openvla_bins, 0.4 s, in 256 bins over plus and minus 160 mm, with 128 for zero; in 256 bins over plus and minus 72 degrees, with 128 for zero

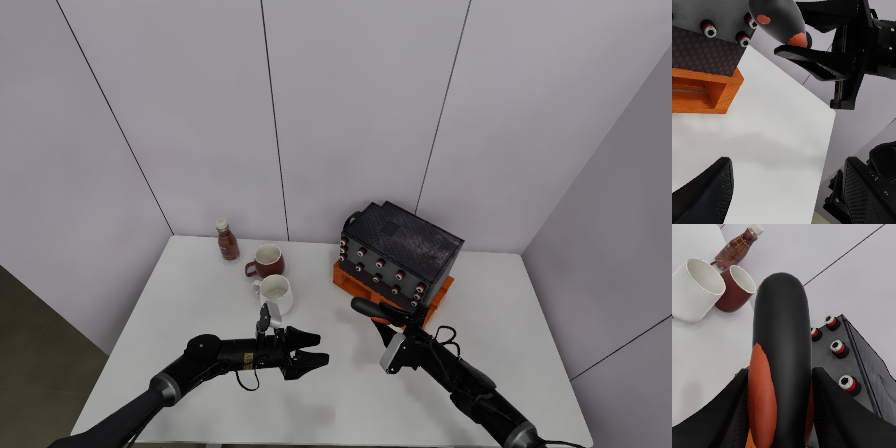R 97 191 716, -63 -43 65, 42 -89 -18, 31. L -37 257 695, 95 6 32, 29 25 -92, 61. Camera 901, 3 -68 -74

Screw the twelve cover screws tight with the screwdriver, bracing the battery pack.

122 163 123 134 123 114 0 127 132 123 127 131 130 157
